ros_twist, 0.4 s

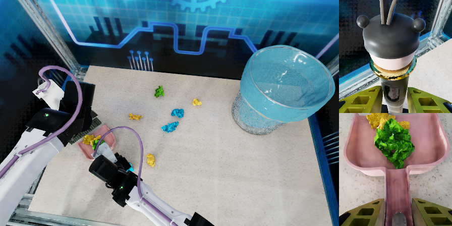R 300 251 38, 45 54 -71, 74 -67 -3, 24. L 412 387 243, 42 75 -51, 85 -52 -5, 23. Camera 174 -8 763, 45 7 -89, 13 -99 -1

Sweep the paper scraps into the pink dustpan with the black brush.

right_twist: {linear: {x: 0.023, y: -0.010, z: 0.039}, angular: {x: 0.37, y: -0.26, z: 0.28}}
right_gripper: {position: 0.000}
left_twist: {linear: {x: 0.014, y: 0.017, z: 0.102}, angular: {x: 0.01, y: -0.03, z: -0.23}}
left_gripper: {position: 0.000}
